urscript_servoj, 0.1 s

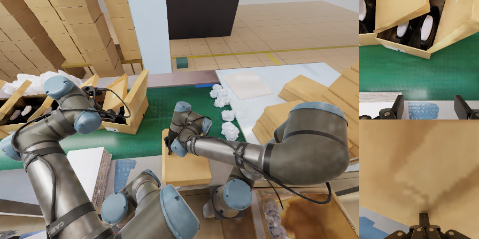R joints -40 -85 -128 -57 117 99, 260 23 149, -35 27 -90, -74 -67 9, 0. L joints -52 -59 -114 -82 79 36, 377 330 362, 34 0 -94, 0 -100 0, 71. Camera -93 -16 912, 62 -4 -79, -9 -100 -2
servoj([-0.6945, -1.4844, -2.2303, -0.9969, 2.0493, 1.7333]) # right
rq_move(255) # right
servoj([-0.9091, -1.0258, -1.9870, -1.4306, 1.3850, 0.6370]) # left
rq_move(49) # left

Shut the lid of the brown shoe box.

servoj([-0.6928, -1.4518, -2.1940, -1.0663, 2.0493, 1.7315]) # right
rq_move(254) # right
rq_move(51) # left
